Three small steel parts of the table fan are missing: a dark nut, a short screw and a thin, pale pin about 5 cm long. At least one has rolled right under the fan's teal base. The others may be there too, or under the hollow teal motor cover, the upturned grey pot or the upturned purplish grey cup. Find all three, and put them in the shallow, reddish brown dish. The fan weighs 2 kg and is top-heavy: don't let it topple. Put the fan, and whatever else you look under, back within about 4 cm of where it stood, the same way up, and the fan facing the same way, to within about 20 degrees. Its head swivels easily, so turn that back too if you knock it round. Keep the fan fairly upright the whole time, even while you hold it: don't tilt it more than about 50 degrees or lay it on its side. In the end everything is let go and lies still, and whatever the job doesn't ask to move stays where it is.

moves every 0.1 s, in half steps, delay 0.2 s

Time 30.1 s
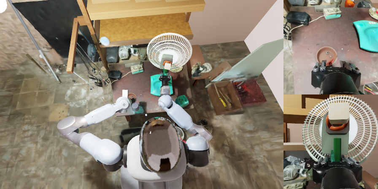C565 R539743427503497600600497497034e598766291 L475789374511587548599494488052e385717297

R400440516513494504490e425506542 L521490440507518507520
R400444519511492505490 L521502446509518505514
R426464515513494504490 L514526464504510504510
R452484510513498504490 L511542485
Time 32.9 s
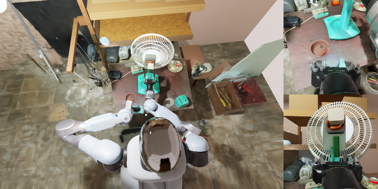C565 R511750421498490599600499502064e586768297 L480791359513583554596502473083e382716293

R533524413485472484507
R543526442479454475507
R565520462478452471510 Le499488504
R558516461478450471506e652372464 Le499488504
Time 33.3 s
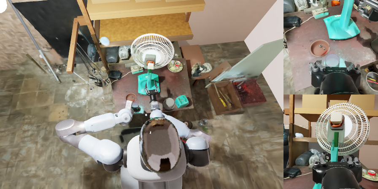C565 R514757401480500598598491520067e604764284 L480791359513583554596502473083e382716293

R560518463476450470509e628360466 L500510506
R564526464476452470506 L503524508
R565524468479452470509 L502532510
R566526471478452468506 L500534508
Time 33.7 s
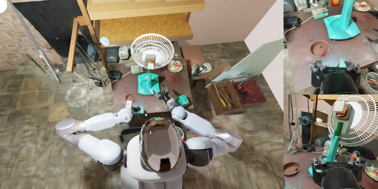C565 R526763393448525581579479557077e635738278 L481792360513583554596502473083e383716294

R570528475478454468509 L499534507
R570528478478454468506 L500534506
R573532478478454468509 L502536504
R571532479476454470506 L502534504
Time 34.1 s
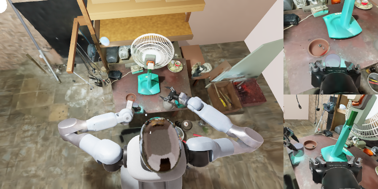C565 R539770383430554546542479588088e645716279 L481799362513583554596502473083e384718295

R571534479476454470509 L499522501500502500460
R567530481476454470507 L497508500500502500460
R560540480476458472508 L497502500499500501460
R550546484479462475505e464524571 L497502500499500501460
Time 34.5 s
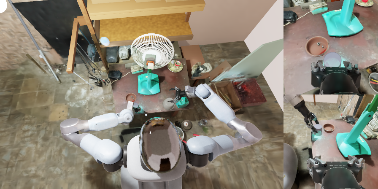C565 R550777377433573513507489599096e644715286 L482803363514583554596502472067e385720296

R527554492488478486500 L497502500500500500460
R501552501496492496500 L497502500500500500460
R500536497
R499514499
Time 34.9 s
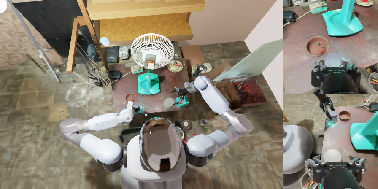C565 R558786374443582490484501599102e638719297 L482803363514583554596502472061e385720296

hold
hold
hold
hold
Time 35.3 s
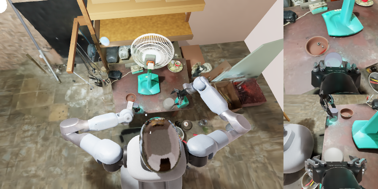C565 R558789373444582489483502599102e638721298 L482803363514583554596502472061e385719295

R499518499 L496476499
R496534496 L496452499
R494538495 L463452487
R494534495 L430466475
R494530497e499496504 L397486481
R494530495e500496506 L397492496
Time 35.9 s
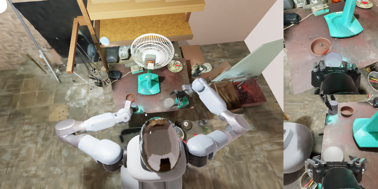C565 R556795373444582489483501599102e637722298 L473797360513583553596502473061e380713288

R496528496 L402494540
R496528499 L413496575
R497520497499500499460 L437508576e501506499
R500508497499500499460 L454524555e504516507
